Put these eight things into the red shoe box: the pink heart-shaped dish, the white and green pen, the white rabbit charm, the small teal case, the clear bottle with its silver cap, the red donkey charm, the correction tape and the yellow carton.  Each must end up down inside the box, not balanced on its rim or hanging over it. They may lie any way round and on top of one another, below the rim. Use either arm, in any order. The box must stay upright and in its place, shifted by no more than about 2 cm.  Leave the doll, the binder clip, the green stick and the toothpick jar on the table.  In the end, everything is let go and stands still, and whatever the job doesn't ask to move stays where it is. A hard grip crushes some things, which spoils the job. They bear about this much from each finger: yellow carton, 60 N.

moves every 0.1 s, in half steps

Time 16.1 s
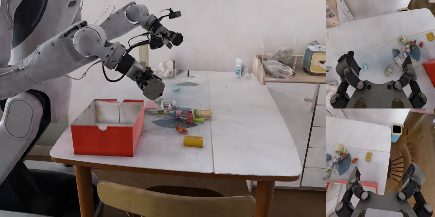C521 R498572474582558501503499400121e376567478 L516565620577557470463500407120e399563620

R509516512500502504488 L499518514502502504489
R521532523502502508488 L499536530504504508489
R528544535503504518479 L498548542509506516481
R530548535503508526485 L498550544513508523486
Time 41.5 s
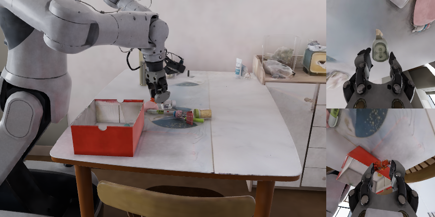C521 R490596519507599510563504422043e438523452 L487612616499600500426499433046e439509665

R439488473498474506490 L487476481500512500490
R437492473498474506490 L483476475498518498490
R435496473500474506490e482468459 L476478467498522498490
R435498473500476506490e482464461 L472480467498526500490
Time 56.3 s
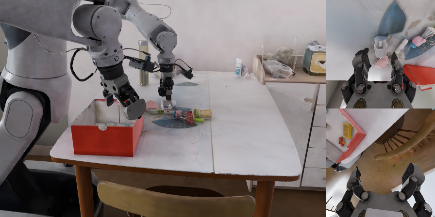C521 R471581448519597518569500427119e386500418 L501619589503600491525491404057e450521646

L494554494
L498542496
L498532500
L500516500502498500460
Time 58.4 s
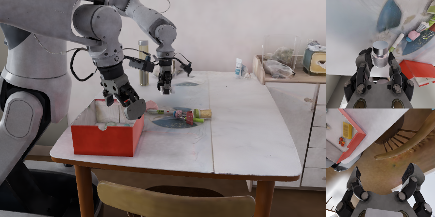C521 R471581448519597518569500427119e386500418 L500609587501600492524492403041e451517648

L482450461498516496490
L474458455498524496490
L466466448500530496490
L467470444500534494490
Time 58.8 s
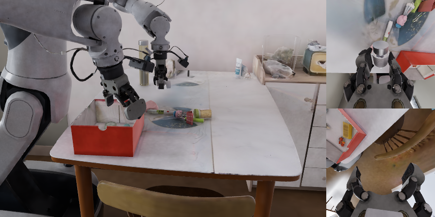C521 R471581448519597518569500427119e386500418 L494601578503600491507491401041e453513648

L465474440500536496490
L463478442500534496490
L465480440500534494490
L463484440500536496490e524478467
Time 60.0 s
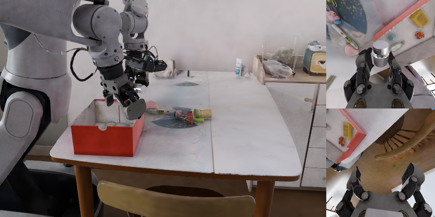C521 R471581448519597518569500427119e386500418 L470595541503599488436493423041e465506623

L465510442500534496490
L465512442500534494490
L465516442500534494490
L465520442500534496490
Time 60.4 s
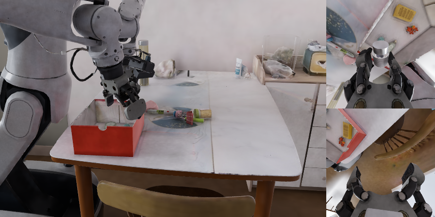C521 R471581448519597518569500427119e386500418 L463598529503599486419495441041e466506611

L466528446500534496490
L466532448500534496490
L468540452500532496490
L470546455500532496490e484530447
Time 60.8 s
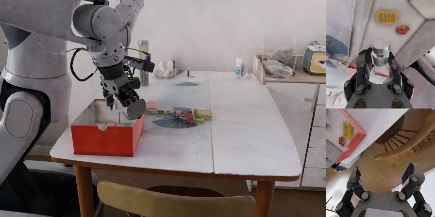C521 R471581448519597518569500427119e386500418 L456604518503599485407497463041e465508599

L476546467500528496490e484532459
L479544475500522498490
L487538483500516498490
L491534488500512498490
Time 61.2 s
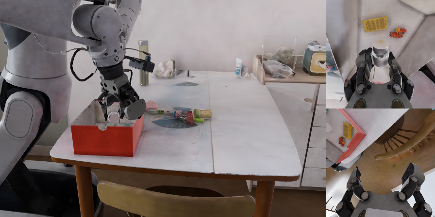C521 R471581448519597518569500427119e386500418 L453612513503599485403499477041e462513592

L492530490500508498490
L494528492500506498490
L494530494500506500490
L496530496
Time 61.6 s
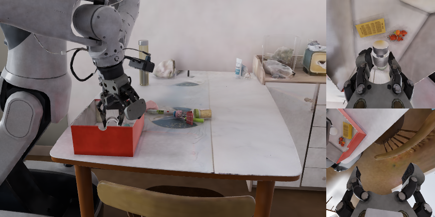C521 R471581448519597518569500427119e386500418 L452618511503599484402500481041e461516590

L498520498
L496516498
L498516498e490522500
L496518498e490524502
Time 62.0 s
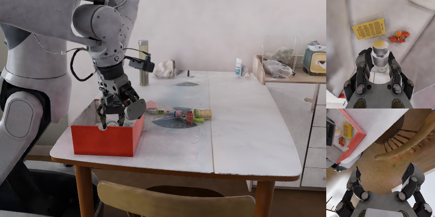C521 R471581448519597518569500427119e386500418 L452621511503599485402500482041e459519589

L496512498
L498510498
L500512498
L498516498
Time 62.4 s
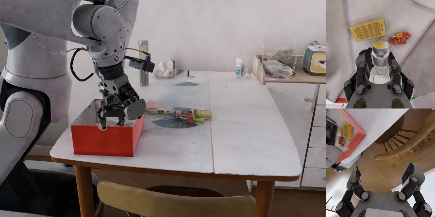C521 R471581448519597518569500427119e386500418 L452624511503599485402500481041e458521589

L498512500
L498506500500502500514
L500502498500502500512
L500502498500502500510
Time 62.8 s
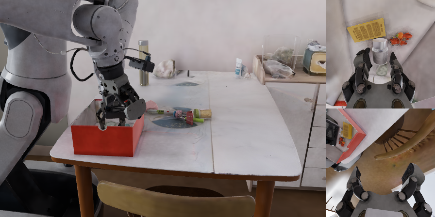C521 R471581448519597518569500427119e386500418 L451625511502599485402499482051e458522589

hold
hold
hold
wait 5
L500468504
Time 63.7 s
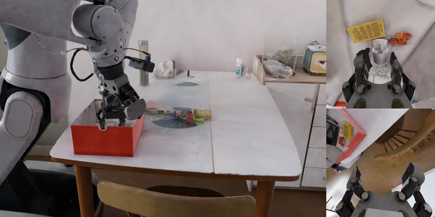C521 R471581448519597518569500427119e386500418 L451624511502599485402499483052e458521589

L502436506500498500500
L515408519502490500500
L522400535504486500500
L526418541502486500500e523466559
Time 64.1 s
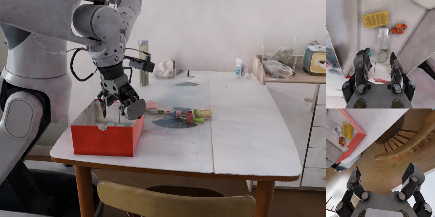C521 R471581448519597518569500427119e386500418 L454608517503599488403500476052e463513596

L526438545502486500500e517478559
L526456551502486502500
L528462553502488502500
L529472557502486502500
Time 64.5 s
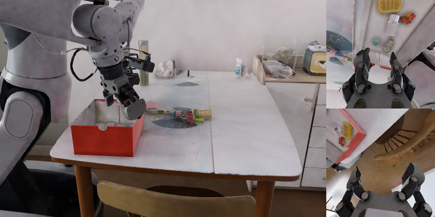C521 R471581448519597518569500427119e386500418 L459600528502599490406499467052e466508608

L529476559502486502500
L531484564504486502508
L531488564504486500508
L531492564504486500509e491502560
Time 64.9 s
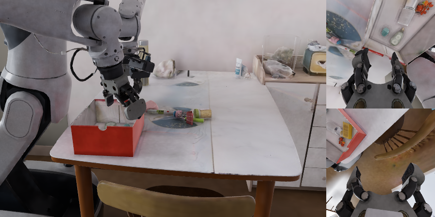C521 R471581448519597518569500427119e386500418 L465597540503600493409499458059e466506619

L529498565504486502505e489506562
L527502563502486502507
L527504563502486502505
L529510563502486502508
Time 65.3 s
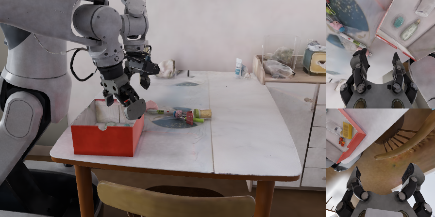C521 R471581448519597518569500427119e386500418 L471598553502600495414499449067e463506630

L529512563504486502505
L525516563504486502507
L527518563504486502505
L527524563504486502505
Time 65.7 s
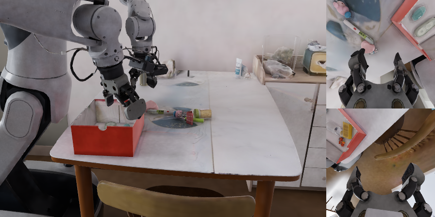C521 R471581448519597518569500427119e386500418 L477601566501600497419499441075e460506638

L527526563504486502500e478516537
L520524553504488502500e481518529
L516520539502490502500
L515516527500494500500
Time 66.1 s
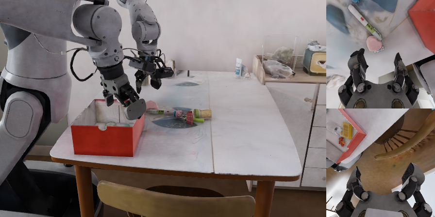C521 R471581448519597518569500427119e386500418 L481606575500600499423500436077e457508643

L513514525500494500500
L509516522
L509518522502496502500
L505510514
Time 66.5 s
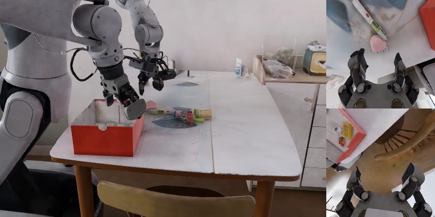C521 R471581448519597518569500427119e386500418 L483609579500600500425500434077e456509645

L503510512
L503512512
L503514514
L504508508
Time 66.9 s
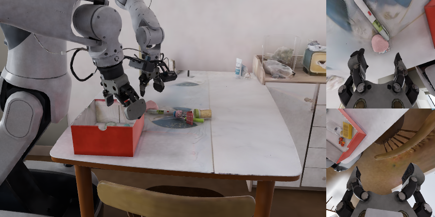C521 R471581448519597518569500427119e386500418 L483611581499600500425499434077e456510645

L502508506
L502510504
L502512506
L502512504
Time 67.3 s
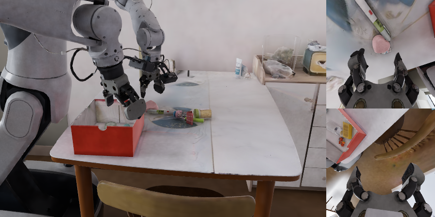C521 R471581448519597518569500427119e386500418 L484613582499600500425500434077e456510645

L502508502
hold
hold
hold
L496524500
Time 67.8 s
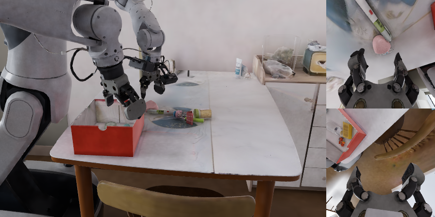C521 R471581448519597518569500427119e386500418 L484615582500600500425500434077e456511644

L494548502
L490560504
L494560502
L496546502
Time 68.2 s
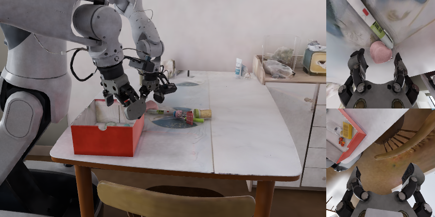C521 R471581448519597518569500427119e386500418 L483626582500600500425500434077e456516641

L496532502
L498514502500498500460
L498504500500498500460
L500500500500500500460
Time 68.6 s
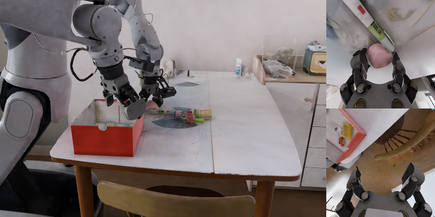C521 R471581448519597518569500427119e386500418 L483629582499600500425500433066e455518640

L500500500500500500460
L500500500500500500460
L500490500
L500480500
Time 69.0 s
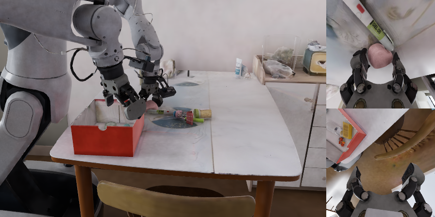C521 R471581448519597518569500427119e386500418 L482628583499600500425499433066e455518641

L504458500
L504442498e495482524
L506432496e493480528
L504430496
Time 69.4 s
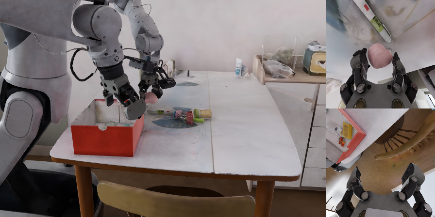C521 R471581448519597518569500427120e386500418 L482617583499600500425499433066e454514645

L506456496
L506482496
hold
hold
L496476492
